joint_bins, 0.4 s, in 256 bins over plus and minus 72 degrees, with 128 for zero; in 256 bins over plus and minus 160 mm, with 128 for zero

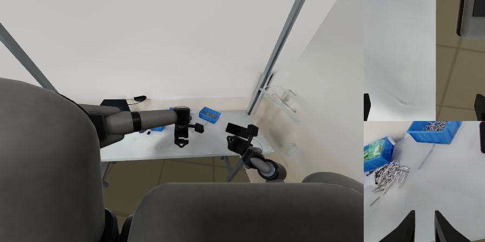R joints 43 17 11 -149 47 43 10, 437 -183 178, 87 19 -46, -7 -87 -49, 16. L joints -48 30 -72 -102 -14 62 -61, 461 63 142, 0 0 -100, -100 -1 0, 89. Torso joints 708. Base. Camera 65 59 686, 70 0 -71, 0 -100 0

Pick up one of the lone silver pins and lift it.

128 128 128 128 128 128 128 49 128 128 128 128 128 128 128 253 128 143 128 128
